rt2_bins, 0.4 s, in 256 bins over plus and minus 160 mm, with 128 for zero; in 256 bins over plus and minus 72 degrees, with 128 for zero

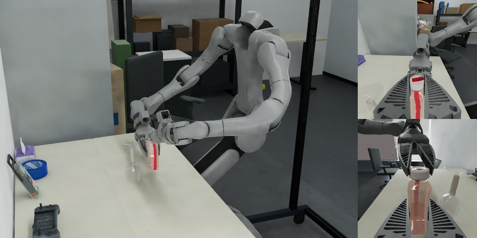R 480 20 103, 3 95 -31, 100 -3 0, 48. L 481 25 192, 8 -92 -38, -100 -9 1, 37. Camera 947 1693 898, -31 -89 -34, -94 33 0

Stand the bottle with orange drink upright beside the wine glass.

0 129 128 128 128 128 126 242 128 128 127 128 128 130 255
